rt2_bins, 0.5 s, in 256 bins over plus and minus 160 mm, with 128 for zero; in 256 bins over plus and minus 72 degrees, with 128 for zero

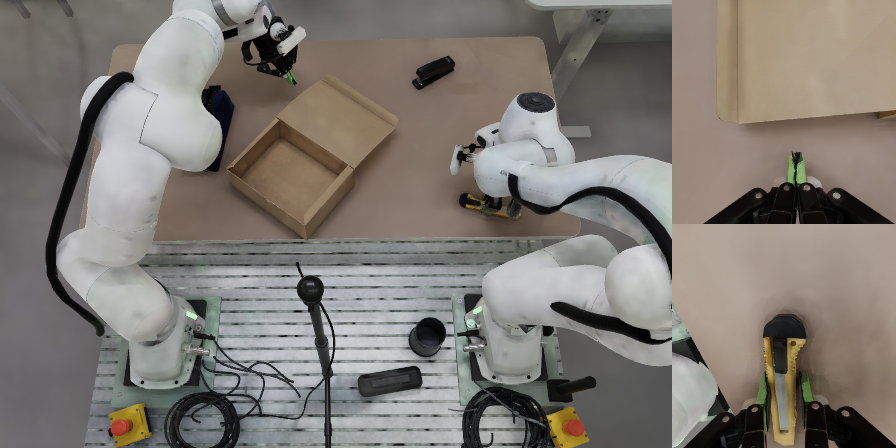R 250 -374 16, -15 4 -99, 95 -27 -16, 30. L 577 103 80, -31 -36 -88, -76 65 0, 0. Camera -289 -28 1174, 39 1 -92, -1 -100 -2

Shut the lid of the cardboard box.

0 133 168 198 128 126 127 254 128 128 128 128 128 128 255
